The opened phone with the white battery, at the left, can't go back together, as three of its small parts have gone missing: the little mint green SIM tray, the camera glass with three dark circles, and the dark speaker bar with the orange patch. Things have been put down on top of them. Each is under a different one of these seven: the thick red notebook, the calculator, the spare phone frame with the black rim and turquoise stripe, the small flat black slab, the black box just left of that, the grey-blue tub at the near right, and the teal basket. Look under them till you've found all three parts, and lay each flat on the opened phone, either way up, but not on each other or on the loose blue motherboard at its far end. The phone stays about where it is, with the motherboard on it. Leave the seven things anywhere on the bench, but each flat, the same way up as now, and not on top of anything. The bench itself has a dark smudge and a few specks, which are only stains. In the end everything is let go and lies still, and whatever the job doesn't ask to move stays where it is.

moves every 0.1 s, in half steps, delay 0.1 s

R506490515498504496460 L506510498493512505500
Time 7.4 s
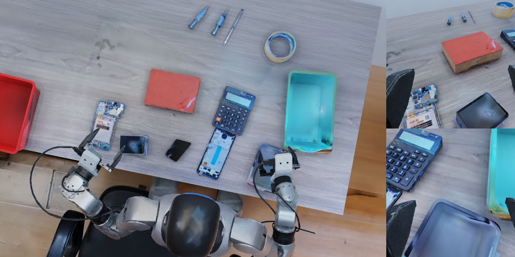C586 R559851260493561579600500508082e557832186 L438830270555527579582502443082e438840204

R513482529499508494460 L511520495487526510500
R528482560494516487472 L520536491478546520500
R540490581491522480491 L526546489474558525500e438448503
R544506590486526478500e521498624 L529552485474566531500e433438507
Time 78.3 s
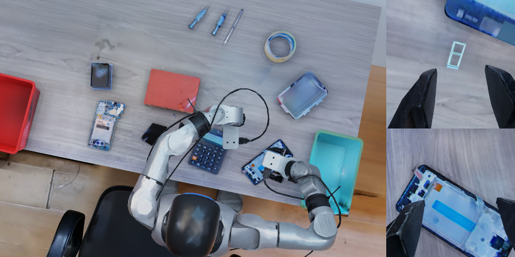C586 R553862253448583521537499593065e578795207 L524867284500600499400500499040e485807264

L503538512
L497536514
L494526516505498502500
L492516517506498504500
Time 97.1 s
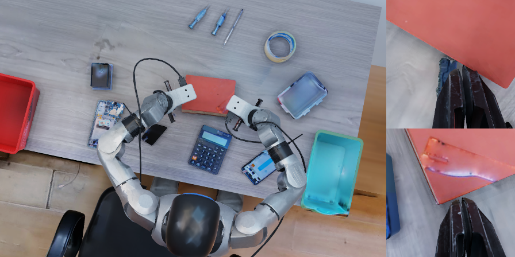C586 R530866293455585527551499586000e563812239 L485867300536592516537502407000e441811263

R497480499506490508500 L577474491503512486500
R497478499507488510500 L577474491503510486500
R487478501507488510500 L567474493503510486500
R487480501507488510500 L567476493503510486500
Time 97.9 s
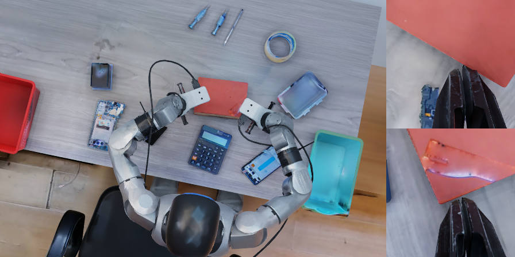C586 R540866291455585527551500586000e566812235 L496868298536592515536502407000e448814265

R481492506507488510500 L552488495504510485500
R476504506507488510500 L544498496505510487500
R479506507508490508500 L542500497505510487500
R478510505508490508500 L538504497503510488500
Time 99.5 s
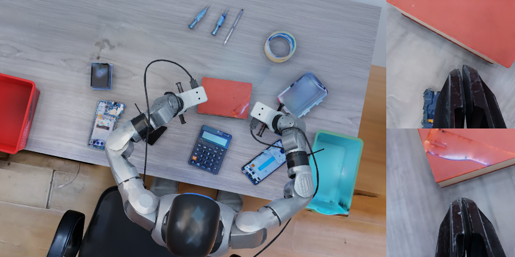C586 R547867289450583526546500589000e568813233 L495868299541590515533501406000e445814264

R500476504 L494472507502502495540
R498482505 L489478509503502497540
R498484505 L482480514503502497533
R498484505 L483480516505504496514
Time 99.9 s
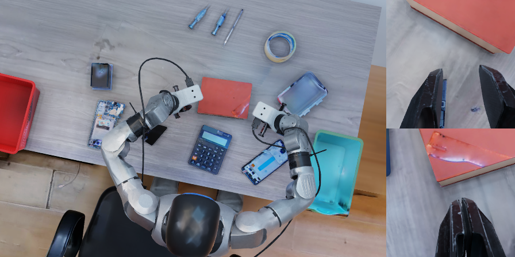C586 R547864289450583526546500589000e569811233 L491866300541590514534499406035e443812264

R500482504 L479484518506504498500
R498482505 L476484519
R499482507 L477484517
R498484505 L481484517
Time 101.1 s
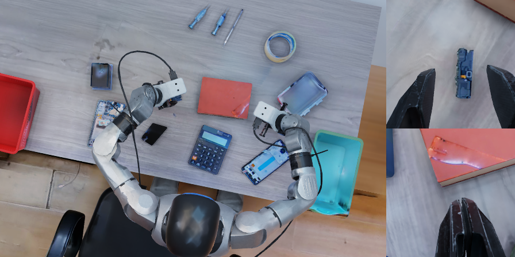C586 R547862289450583526546500589000e569810232 L480863304542590514532500405043e437809262

R499490507 L491492510
R498490505 L491492510
R499490507 L493490509
R499490507 L493492509
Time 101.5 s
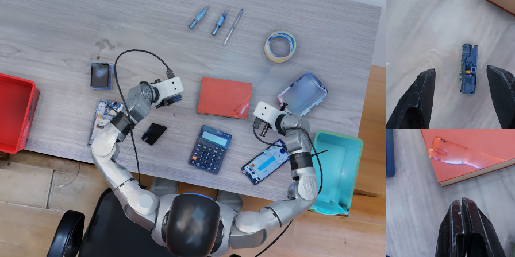C586 R548861289450583526546500589000e570810232 L478863305542589514532500405043e437808261

R499490507 L493492509e499506498
R498488505 L493492509
R498488505 L494488511
R498492505 L496486511
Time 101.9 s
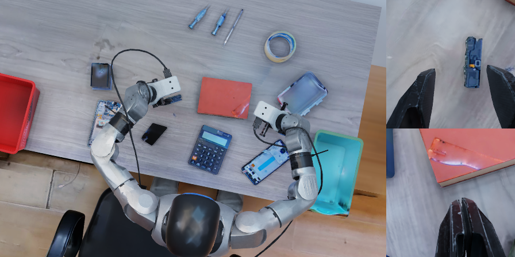C586 R548861289450582526546500589000e570810232 L475864306542590514532500405043e436809261

R500492504 L496488511
R500492504 L494490511
R499494503 L496490511
R499494503 L499490507
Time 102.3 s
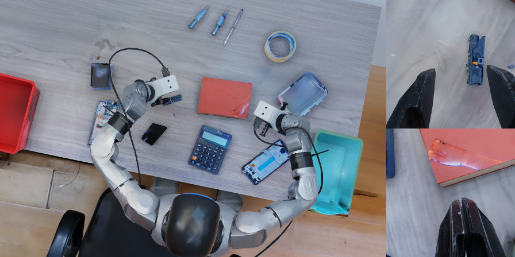C586 R548860289450582526546500589000e570809232 L474863307542590514532500405043e436809261

R499494503 L501492506
R499494503 L502492506
R500494504 L502492506
R500494504 L502492506
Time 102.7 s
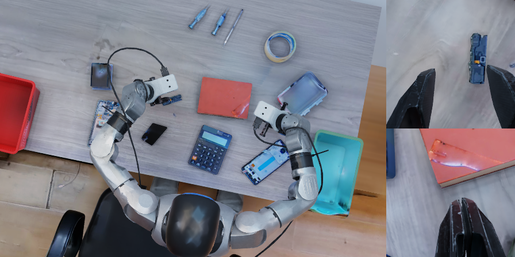C586 R547860289450582526546500589000e570809232 L474863307542589514532500405043e436809261

R499496503 L504492505
L504492505
L504492505
L504492505
L504492505
L504492505
L504492505
L504492505
L507496497497502512500
L512502488490502528500
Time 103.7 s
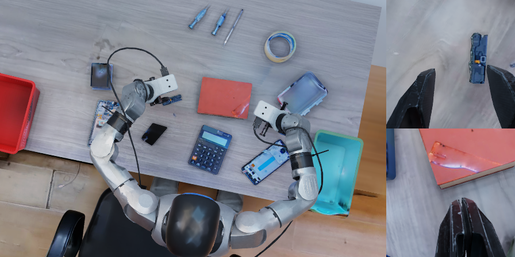C586 R547860290449582527546499589000e570809232 L474863307542590514532500405043e437809261

L517512475482504554500
L518522462477504571500
L505534472481502563500
L488544483489496544500
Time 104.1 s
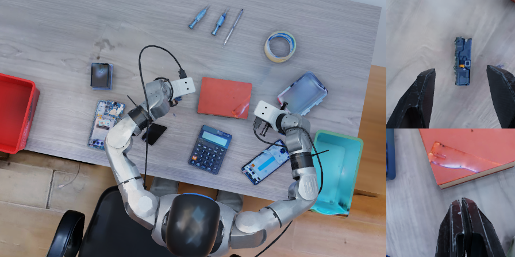C586 R547860290449582527546499589000e570809232 L480864303516599504527499404043e448806267

L483548496495494524500
L496548500497498514500
L494536502501500508500
L498522505502502506500
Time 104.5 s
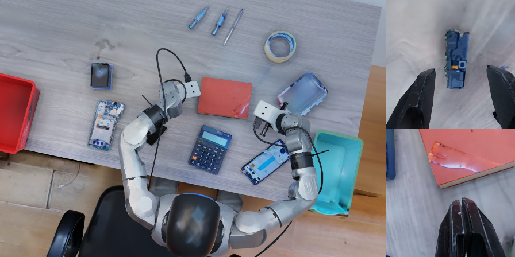C586 R547860290449582527546499589000e570809232 L478873300500600498530498405043e456809269

L498512505
L498512505
L499510503
L502510504
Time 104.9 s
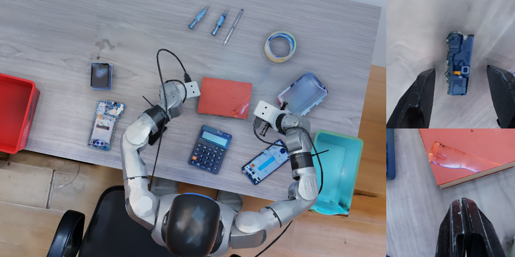C586 R547860290449582527546499589000e570809232 L477875301499600499531499405043e458811268

L501510502503504501466
L500510500503504501466
L502508495500504500479
L499508494499502503488
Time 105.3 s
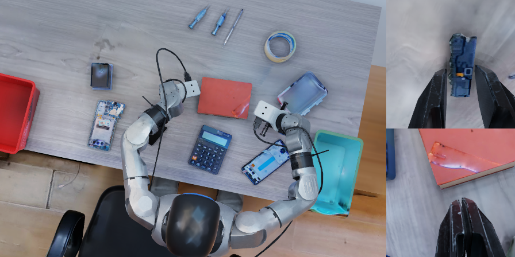C586 R547860290449582527546499589000e570809232 L478875302500600500530501405022e458811268

L499510494499502503488
L499510494499502503488
L499488494
L499468494
L474450481498508501490
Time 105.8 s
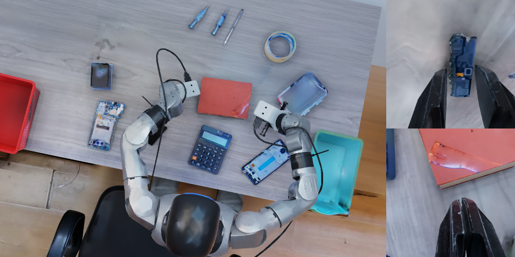C586 R547860290449582527546499589000e570809232 L477874302499600500530501405022e456810268

L449440474500512500490
L418460457500520500490
L415482445498526501490
L408496440499530498490
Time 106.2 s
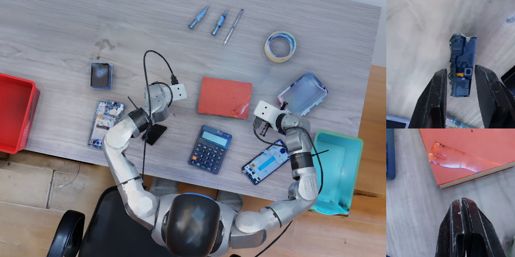C586 R547860290449582527546499589000e570809232 L464866297498600501526501404022e443804265

L407498442499532498490e405484428
L406496445501534497490e415480419
L409492452503534497490
L409490457505532496490
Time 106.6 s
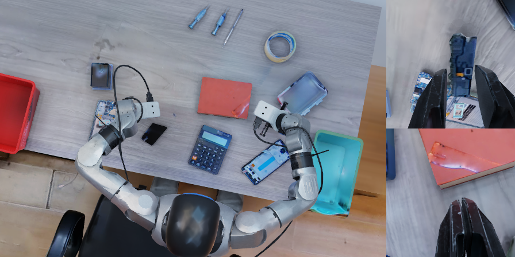C586 R547860290449582527546499589000e570809232 L444866286497600498513499401022e427800252

L408494453503532497490
L407502451501530497490
L408508453500528496490
L438516468499520498490
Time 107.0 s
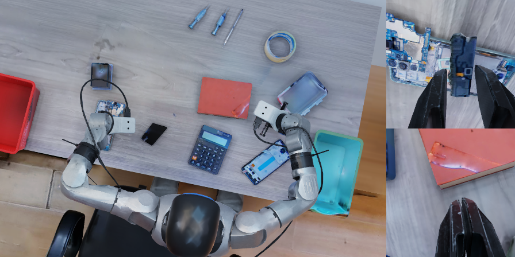C586 R547860290449582527546499589000e570809232 L427865278498600500497500400022e419793240

L467520484499512498490
L491516493
L494510496
L496504495
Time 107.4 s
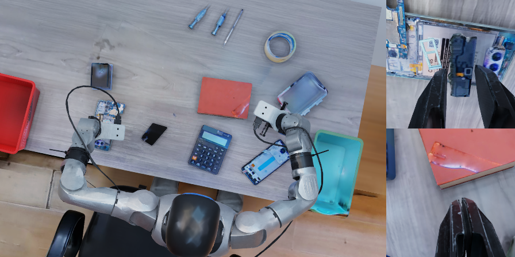C586 R547860290449582527546499589000e570809232 L421867275499600500490500401022e419792237

L496504495
L498504494
L498504494
L498504494
L496504495
L498504494
L498504494
L498504494
L498504494
L498504494
L498504494
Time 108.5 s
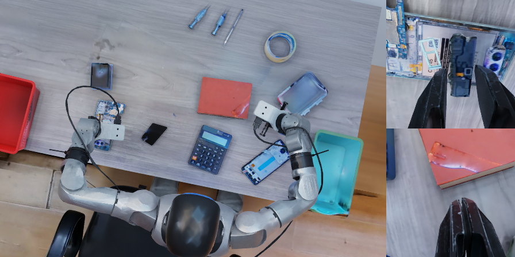C586 R547860290449582527546499589000e570809232 L421868275499600500490500401022e419792237

L498502496
hold
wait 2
L501508502
L503514503
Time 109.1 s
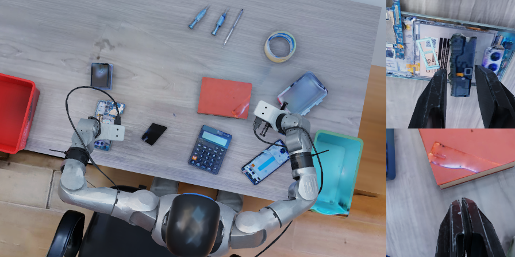C586 R547860290449582527546499589000e570809232 L421868275499600500490500401022e419793237

L502522506
L500522504
L497518503
L496512502
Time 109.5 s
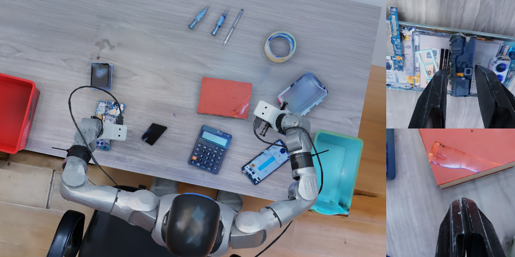C586 R547860290449582527546499589000e570809232 L422872275500600499489499401022e419794239

L496506502
L496504502
L496502502500498500514
L498502501500498500508
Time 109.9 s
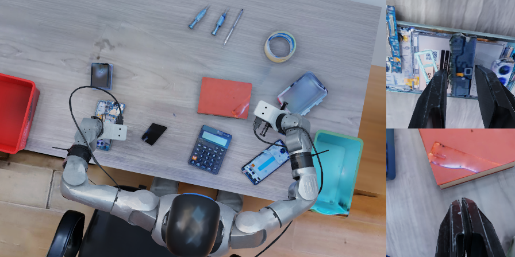C586 R547860290449582527546499589000e570809232 L422873276500600500489500401023e419795239

L497500499
hold
hold
hold
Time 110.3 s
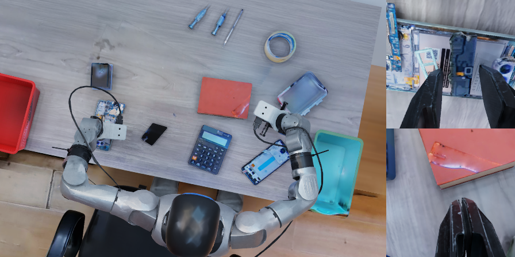C586 R547860290449582527546499589000e570809232 L422873276499600500490500401029e419795239

hold
L499486498
L499472498
L502442499500500500530
L506420504502500499530
L506424504502502499518
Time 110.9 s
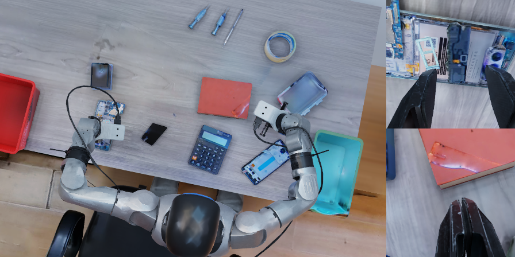C586 R547860290449582527546499589000e570809232 L420866275498600500491499400049e419792237

L510440502
L510468502
L508482503
L505494502
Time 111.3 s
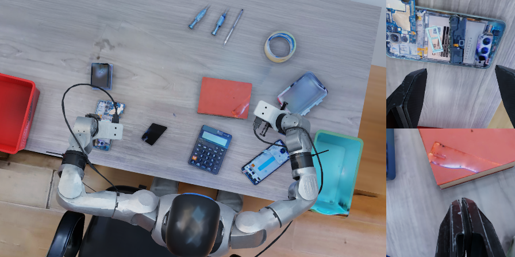C586 R547860290449582527546499589000e570809232 L421858275498600499490499400059e418788234

L503494503
L504494505
L504496505
L504496505
L504496505
L504494505
L504496505
L504496505
L504494505
L504496505
R505490496500500500540 L504496505
R507480491500500500540 L504496505
R510464483500500500540 L504494505
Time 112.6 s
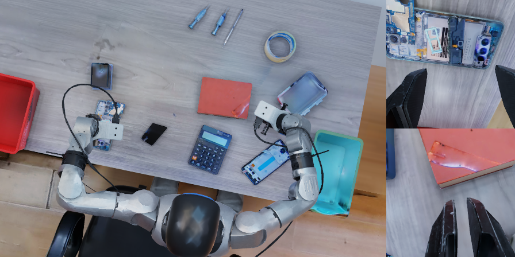C586 R548859289450582527546499589019e570808232 L421858275498600499490499400059e418788234

R509456476499500503530 L504496505
R506460480499500503517 L504496505
R502470484499498503507 L502496504
R498486490 L502496504
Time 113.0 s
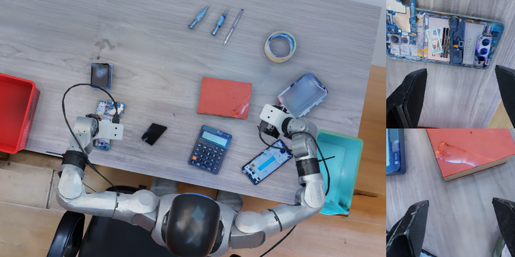C586 R550852286450582527546499589058e573804228 L421857275498600499490499400059e418788234

R498494496 L503496503
L502496504
L502496504
L502496504
L502496504
L502496504
L502498504
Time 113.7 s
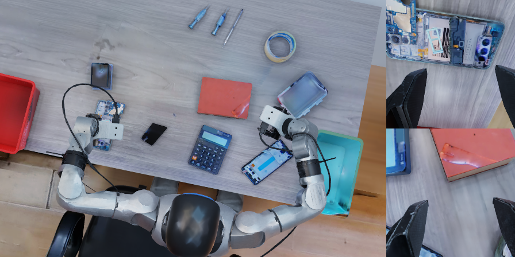C586 R550851285449582526545499589059e574804227 L421857275498600500490499400059e418788234

hold
hold
hold
hold
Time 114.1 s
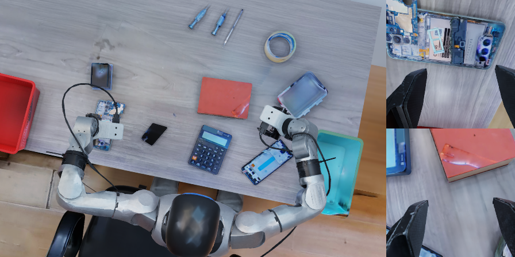C586 R550851285449582526545499589059e574804227 L421857276498600500490500400059e418788234

hold
hold
hold
hold
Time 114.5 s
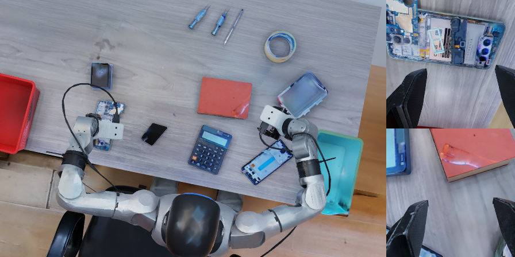C586 R550851285449582526546499589059e574804227 L421857276498600500490500400059e418788234

hold
hold
hold
hold
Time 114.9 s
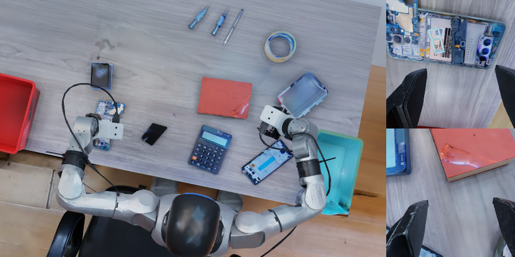C586 R550851285449582526546499589059e574804227 L421857276498600500490500400059e418788234

done
